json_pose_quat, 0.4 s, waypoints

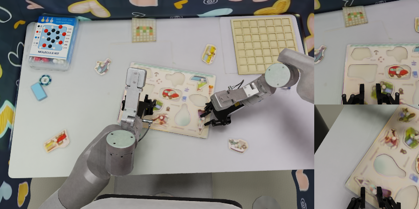R 322 -133 32, -28 64 -72, 92 39 -1, 22. L 367 71 95, 70 -11 -70, -15 -99 0, 22. Camera 135 13 839, 28 1 -96, 1 -100 -1
{"right": {"position": [0.322, -0.133, 0.032], "rotation": [0.317, -0.514, -0.771, -0.204], "gripper": 0.022}, "left": {"position": [0.367, 0.071, 0.095], "rotation": [0.029, 0.920, -0.069, 0.384], "gripper": 0.022}}

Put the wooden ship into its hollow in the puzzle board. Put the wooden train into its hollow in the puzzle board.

{"right": {"position": [0.300, -0.166, 0.066], "rotation": [0.274, -0.353, -0.888, -0.110], "gripper": 0.023}, "left": {"position": [0.412, 0.204, 0.110], "rotation": [-0.027, 0.910, 0.064, 0.409]}}
